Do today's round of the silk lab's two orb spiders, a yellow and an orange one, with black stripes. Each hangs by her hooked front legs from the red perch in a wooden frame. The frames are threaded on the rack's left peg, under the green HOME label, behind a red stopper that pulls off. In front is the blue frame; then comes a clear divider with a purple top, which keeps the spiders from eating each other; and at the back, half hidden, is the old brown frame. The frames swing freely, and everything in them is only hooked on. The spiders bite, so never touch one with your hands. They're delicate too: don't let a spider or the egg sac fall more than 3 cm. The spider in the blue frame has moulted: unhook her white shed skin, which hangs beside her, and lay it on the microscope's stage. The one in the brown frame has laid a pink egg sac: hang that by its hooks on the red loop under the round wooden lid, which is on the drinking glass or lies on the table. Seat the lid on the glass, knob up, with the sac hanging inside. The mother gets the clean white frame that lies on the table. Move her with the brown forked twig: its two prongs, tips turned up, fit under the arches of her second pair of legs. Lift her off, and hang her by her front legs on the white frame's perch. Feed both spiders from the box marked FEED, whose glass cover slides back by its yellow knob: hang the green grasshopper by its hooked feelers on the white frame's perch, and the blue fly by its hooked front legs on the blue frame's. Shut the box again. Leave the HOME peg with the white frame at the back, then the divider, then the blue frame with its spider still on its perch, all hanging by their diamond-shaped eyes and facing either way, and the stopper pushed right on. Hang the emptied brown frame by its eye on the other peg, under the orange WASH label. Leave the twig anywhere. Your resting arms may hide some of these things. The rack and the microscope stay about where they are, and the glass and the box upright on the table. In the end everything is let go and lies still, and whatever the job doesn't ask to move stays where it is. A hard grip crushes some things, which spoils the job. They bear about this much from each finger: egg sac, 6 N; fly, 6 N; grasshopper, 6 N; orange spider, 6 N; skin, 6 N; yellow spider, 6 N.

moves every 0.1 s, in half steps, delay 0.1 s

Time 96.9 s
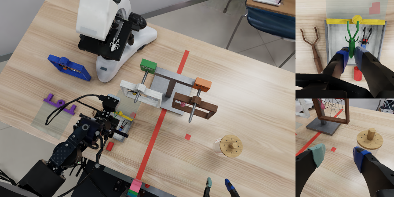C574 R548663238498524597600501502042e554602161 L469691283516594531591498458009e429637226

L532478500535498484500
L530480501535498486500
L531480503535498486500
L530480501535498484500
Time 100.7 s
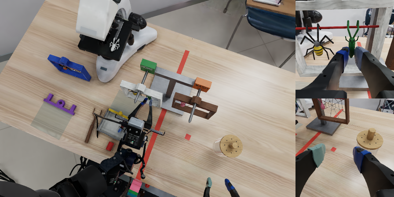C574 R548663238498524597600501502042e554602161 L501673299536490593593498464009e452640229

L504502500500500500511
L503502501500500500511
L502500499499500498507
hold
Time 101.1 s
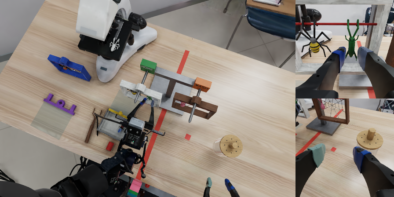C574 R548663238498524597600501502042e554602161 L501674299536490593593499464019e453640229

hold
hold
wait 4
L492500480
L483500457
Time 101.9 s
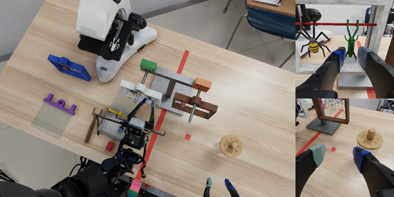C574 R548663238498524597600501502042e554602161 L501673298536490593593497464019e452640228

L460510454490502506500
L443514465481502512500
L426512488475502512500
L428510503468502513500
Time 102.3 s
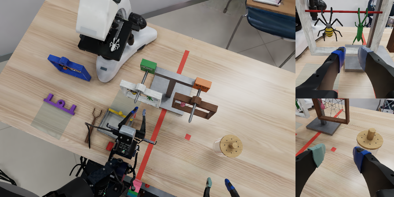C574 R548663238498524597600501502042e554602161 L493676291536501593593498464019e442639221

L423510512467502515506
L421510512467502513506
L419512513467502513506
L421512512467502515500
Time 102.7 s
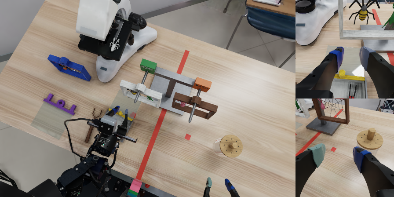C574 R548663238498524597600501502042e554602161 L477679293536528589593498463025e426634219

L421512512467502515500
L421512512467502515500
L421514512467502515505
L421514512465502516505
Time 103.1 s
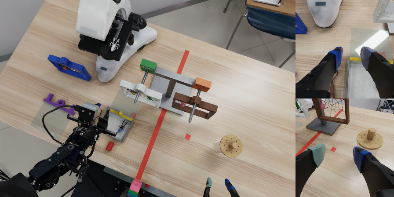C574 R548663238498524597600501502042e554602161 L461683296532553579593498463028e414627222

L418514511465502516505
L419512513467502515500e469468525
L419516513466502518505e474472527
L415518513466500518500
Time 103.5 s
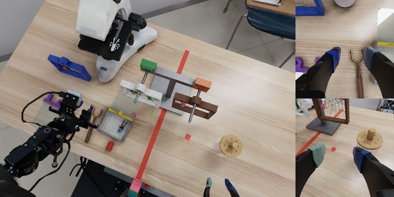C574 R548663238498524597600501502042e554602161 L446686297527574562593498462034e406621228

L412514518466502518500
L413514520466502518500
L413514520466500518505
L413514515466500518505
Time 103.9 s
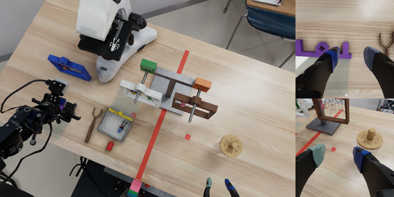C574 R548663238498524597600501502042e554602161 L430690300519590540592498461037e404617236

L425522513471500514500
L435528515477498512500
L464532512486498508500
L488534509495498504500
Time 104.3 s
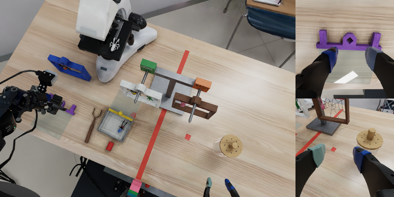C574 R548663238498524597600501502042e554602161 L417694303511597523592499461041e406617244

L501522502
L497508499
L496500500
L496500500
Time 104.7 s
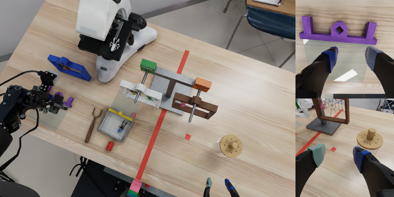C574 R548663238498524597600501502042e554602161 L417697303510597521592499462041e409619246

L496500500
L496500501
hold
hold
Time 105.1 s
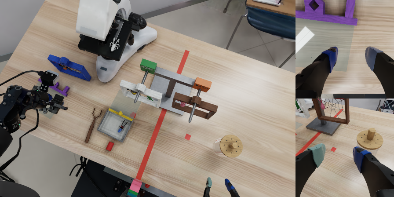C574 R548663238498524597600501502042e554602161 L417697303510597521592499461041e409619246

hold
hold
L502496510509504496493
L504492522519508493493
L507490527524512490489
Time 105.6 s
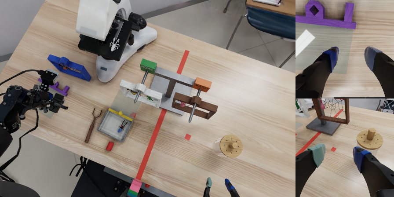C574 R548663238498524597600501502042e554602161 L418697305513596526591499459037e408619246

L505486535530512488493
L503494535525510488500
L502504532522508489500
L507516527513502495500
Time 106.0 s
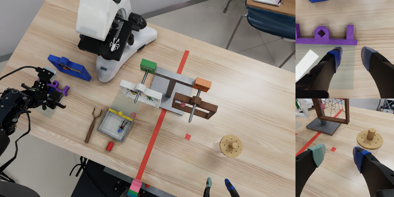C574 R548663238498524597600501502042e554602161 L419695312523588542587501451029e409620246

L512528513
L509518507
L503506503
hold
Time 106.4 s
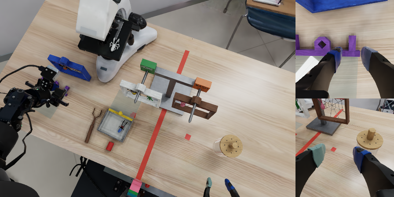C574 R548663238498524597600501502042e554602161 L420698315524586545587501451029e412622249

hold
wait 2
L506512504
L511524511497502499500
L513530512
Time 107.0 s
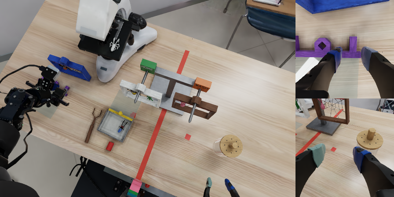C574 R548663238498524597600501502042e554602161 L420700316524586545587501451029e414623250

L509528516497498497500
L503518507
L497506503
L496500500500500500471
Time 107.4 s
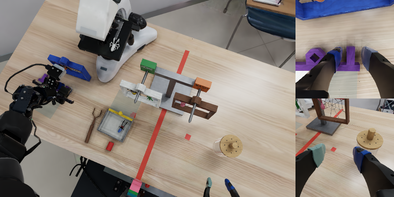C574 R548663238498524597600501502042e554602161 L422704318526586543587499451029e421625256

L497500499500500500471
L500500500500500500485
L500500500500500500489
L500500500500500500489
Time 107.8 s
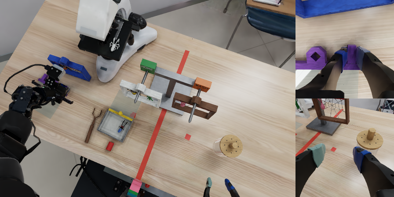C574 R548663238498524597600501502042e554602161 L422704318526587543587499451012e420624255

L500500500500500500489
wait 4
L497478488
L497456475
L514438466512502497490
L537432464522502491490
L565444457528504484490
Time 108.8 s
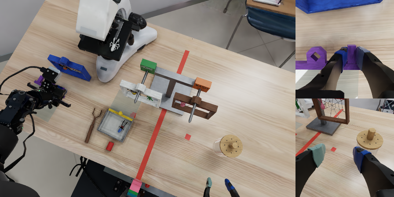C574 R548663238498524597600501502042e554602161 L424696313526584547587500452012e411622245

L569452462534502482490
L572456465535500480490
L570456465536498481490
L574458464534500482490
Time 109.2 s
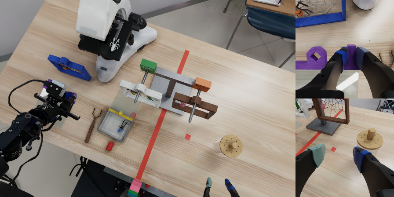C574 R548663238498524597600501502042e554602161 L437687306536567565587501451012e405619232

L572456465535500480490
L570456465535498480490
L569460464534498482490
L572460465534498482490
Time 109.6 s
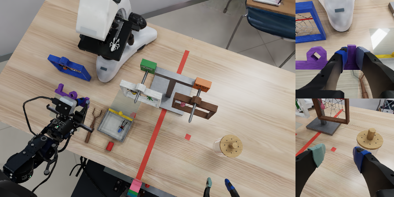C574 R548663238498524597600501502042e554602161 L451679299542543580588502452012e408622223

L572458465533498480490
L573458467533500480490
L572458469536500481490
L571462472534498482490
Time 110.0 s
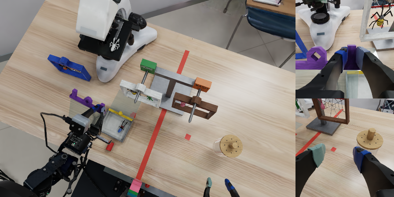C574 R548663238498524597600501502042e554602161 L466670292546516587588502453012e415627216

L572460475534498482490
L575460477534498482490
L573460477536498481490
L575460477536498481490
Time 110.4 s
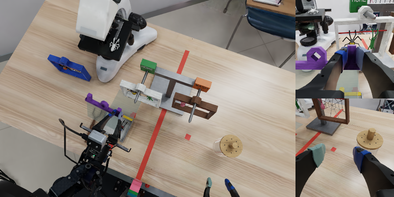C574 R548663238498524597600501502042e554602161 L480662286545488588589501455012e427633214

L575462477534498482490
L570464476532498483490
L566466478531500486490
L548478491520500492490
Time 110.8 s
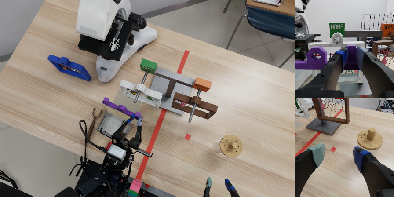C574 R548663238498524597600501502042e554602161 L494654281541462583590500456012e440638215

L533486502513500495490
L515492505507500497490
L505496502
hold
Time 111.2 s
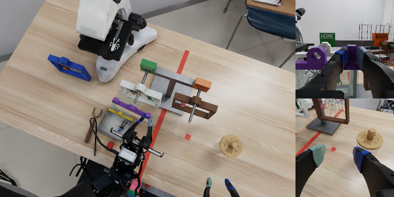C574 R548663238498524597600501502042e554602161 L500652281539454580590501456012e447639219

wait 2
L502498506500498500490
L506498510
L506498510
L504498511500496500490
L503500514
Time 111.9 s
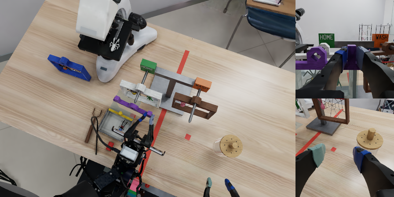C574 R548663238498524597600501502042e554602161 L501652282539454580590501457012e448639219

L505498517e502502516
L503500518500496500490
L508500514
L505500513501496502490
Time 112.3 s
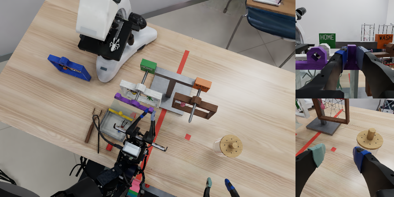C574 R548663238498524597600501502042e554602161 L502651285537454581591500459012e449640222

L502498510
L501498504
hold
hold
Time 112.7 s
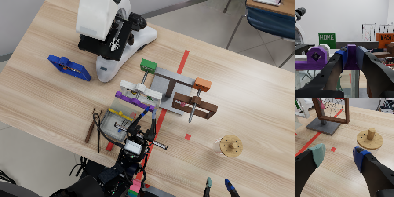C574 R548663238498524597600501502042e554602161 L503651286536454581591501459012e451640223

L505500517499496498490
L509500533499490498490
L511498539500492500490
L512498534500494500490
L508502531
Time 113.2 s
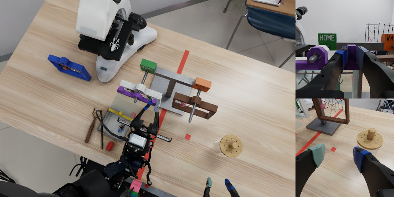C574 R548663238498524597600501502042e554602161 L505651292533454583593501463012e454640226

L509500527
L508500525
L508500525
L505498517
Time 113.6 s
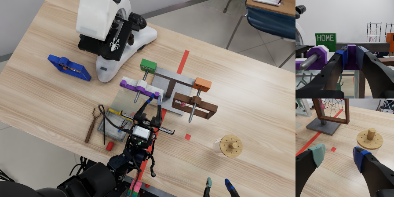C574 R548663238498524597600501502042e554602161 L507652297532454583593501464012e457640230

L500500506e499500513
L498500501500500500516
L502498499503502501516
L498500501501500502512
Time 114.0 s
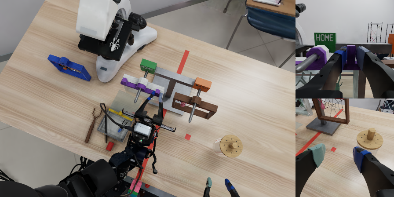C574 R548663238498524597600501502042e554602161 L507652298531455583594500465019e458639232

hold
hold
hold
hold
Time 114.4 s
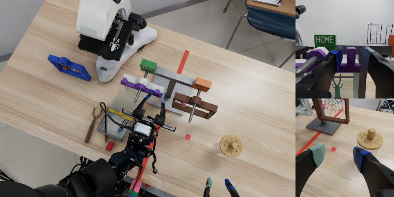C574 R548663238498524597600501502042e554602161 L507651298532454583594501465026e457639232

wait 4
L491496478
L481492454
L457480440
L433466441
L412452447501500497506
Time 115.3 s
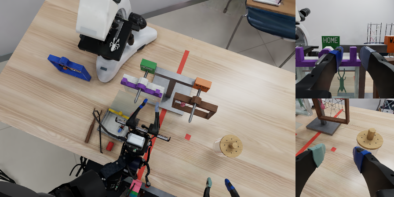C574 R548663238498524597600501502042e554602161 L501649290532455583594501465026e448639224

L406448449501500497506
L400456467494500500500
L392470483486500503500
L407496516478498509500e433452462
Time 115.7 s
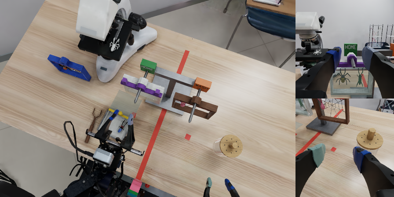C574 R548663238498524597600501502042e554602161 L481641281533458585593501464032e428634214

L428522540468498513500e456464477
L445534556466498512500
L454538562467498513500
L461540563467500513506
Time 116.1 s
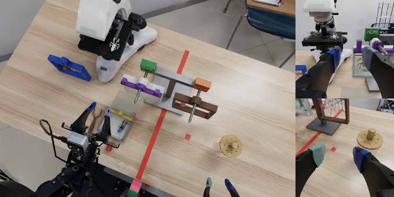C574 R548663238498524597600501502042e554602161 L468647289535483592594500465032e417627211

L461540565466500512506
L460538566468498513500
L460538566468498513500
L447538566468500513500
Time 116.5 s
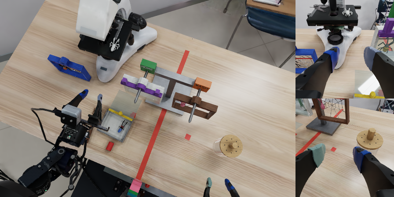C574 R548663238498524597600501502042e554602161 L460657301534512593594500465037e411625218

L435536569468500513500
L415532566469498514500e478482541
L403526565473498513500e480480540
L392520558477496512506
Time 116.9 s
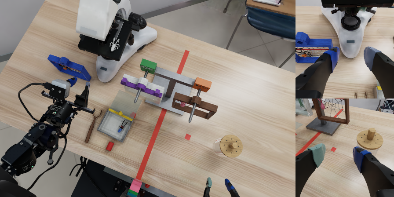C574 R548663238498524597600501502042e554602161 L446665313533537587593499464037e407621227

L392516552478496511506
L415516547484498509500
L437516547490498506500
L473516539494498502500
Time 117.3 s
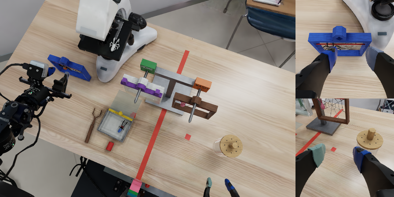C574 R548663238498524597600501502042e554602161 L428669323530551581594501465042e404617235

L496518532
L505510517
L502506506
hold
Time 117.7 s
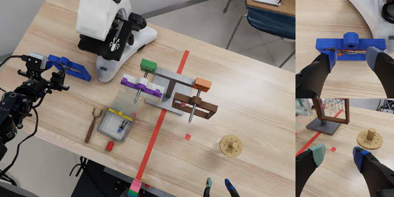C574 R548663238498524597600501502042e554602161 L426671328529553580594501466042e406619239

hold
hold
hold
L506510510
L509518522
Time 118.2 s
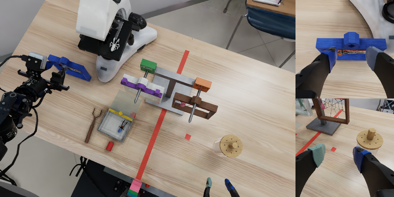C574 R548663238498524597600501502042e554602161 L426672328529553580594501466042e407620240

L512522530499500496500
L510520530
L503510518
L500502506
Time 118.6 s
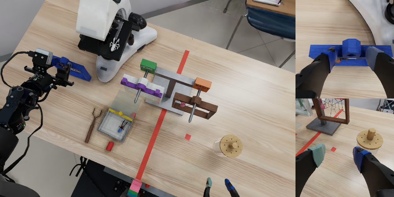C574 R548663238498524597600501502042e554602161 L428676333530553579594500465042e411623245

L499500503500500500460
L499500503500500500460
L500498500502500499471
L500500500502500499475
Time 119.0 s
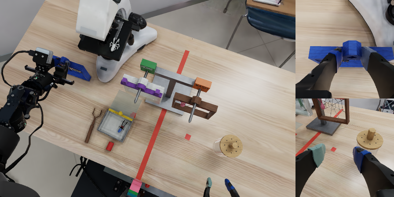C574 R548663238498524597600501502042e554602161 L428676334530553579594499465026e412623245

L501498502500500500475
L500498500500500500474
hold
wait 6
L500480500
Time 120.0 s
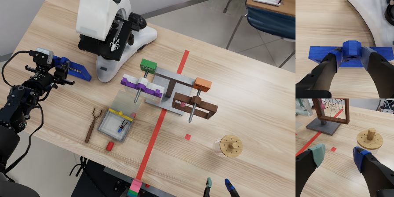C574 R548663238498524597600501502042e554602161 L429676334530553579594499465026e411623245

L502460499
L518452486
L538456472
L563472447
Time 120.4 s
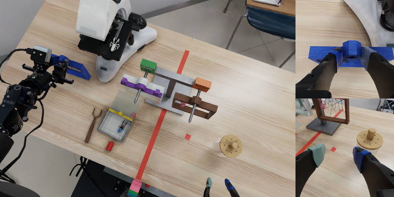C574 R548663238498524597600501502042e554602161 L431670331529554579594500466026e408621242

L572476439
L582476431
L587476426
L592476424
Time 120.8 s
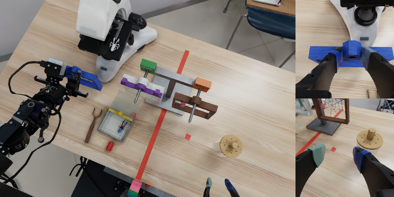C574 R548663238498524597600501502042e554602161 L445665319529554579594500466026e406620234

L592478422
L592478422
L590478423e535534462
L592478422e545542456
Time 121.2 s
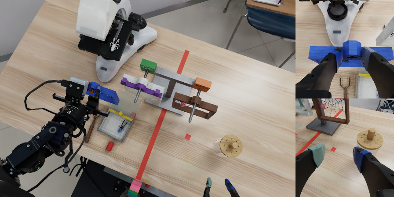C574 R548663238498524597600501502042e554602161 L462661304529553580594501465026e408623228

L590480423
L582480431499502498490
L578480437
L566480454e559528455
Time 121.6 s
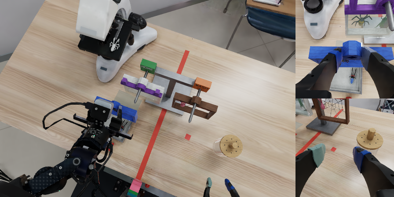C574 R548663238498524597600501502042e554602161 L478658289529554579593502464026e417630222

L555486461
L536494488
L525498514e542514486
L511496522e532510487
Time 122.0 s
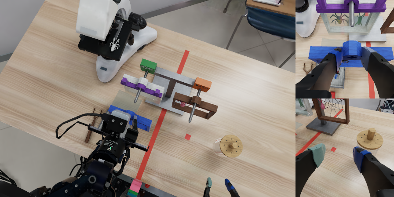C574 R548663238498524597600501502042e554602161 L488656283531554578593500463026e426634217

L499500509
L497502503
L497502503
hold
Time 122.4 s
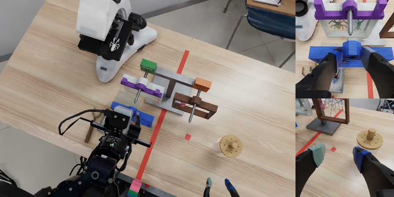C574 R548663238498524597600501502042e554602161 L489655285531554579593499464026e429635215

hold
hold
hold
hold
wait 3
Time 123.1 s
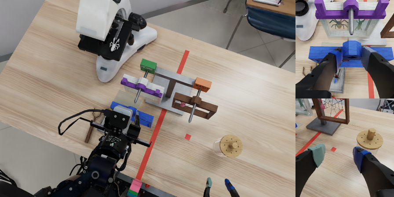C574 R548663238498524597600501502042e554602161 L489656285530554579593500464026e430635215

hold
L502498506
L504496511499500498490
L506496515e528506484
L504498511e533504474
L503502507
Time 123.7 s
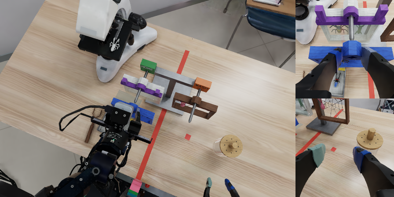C574 R548663238498524597600501502042e554602161 L489655288531553579593500464026e432636215

L504502509
L506500510
L508498514e521504498
L508500514e523504499
